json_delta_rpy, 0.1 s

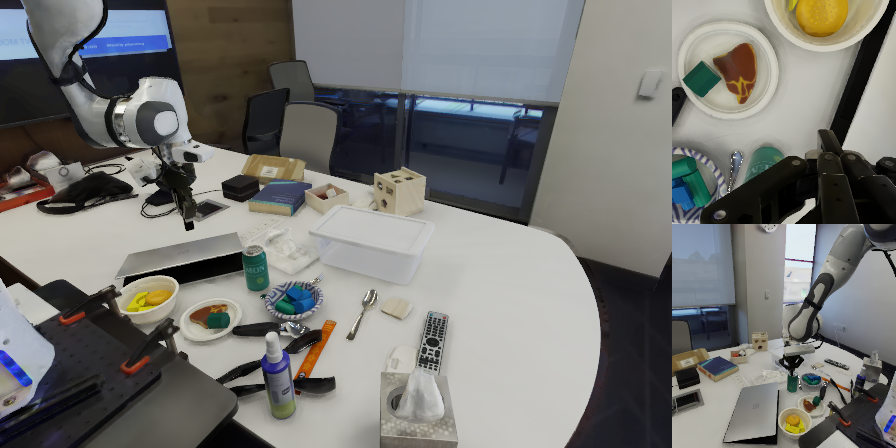R 441 121 218, -5 -2 -100, 37 93 -3, 0. Camera -45 -646 659, 73 49 -48, 54 -84 -3

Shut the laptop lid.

{"arm": {"position": {"x": 1.4, "y": 10.9, "z": -9.3}, "rotation": {"roll": 0.2, "pitch": -0.3, "yaw": -0.2}}}
